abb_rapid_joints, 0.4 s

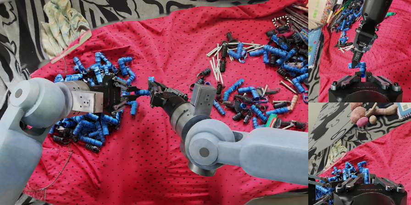R joints 18 57 -73 103 127 16 44, 590 29 128, 70 35 -62, 4 -89 -46, 13. L joints 19 -50 10 -91 5 10 61, 566 62 130, 31 -65 -70, -88 8 -47, 11. Camera 179 44 1107, 34 -2 -94, -5 -100 0
T_ROB_R: MoveAbsJ [18.4,56.9,-73.4,103.1,126.6,15.9,44.4], vmax, fine, tool0;
T_ROB_R: g_MoveTo 12.8;
T_ROB_L: MoveAbsJ [19.2,-49.9,9.9,-90.9,5.0,10.5,60.9], vmax, fine, tool0;
T_ROB_L: g_MoveTo 10.7;

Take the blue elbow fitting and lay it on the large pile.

T_ROB_R: MoveAbsJ [18.4,56.9,-73.4,103.1,126.8,16.0,44.5], vmax, fine, tool0;
T_ROB_R: g_MoveTo 32.3;
T_ROB_L: MoveAbsJ [19.2,-49.9,9.9,-90.9,5.0,10.5,61.0], vmax, fine, tool0;
T_ROB_L: g_MoveTo 0.0;
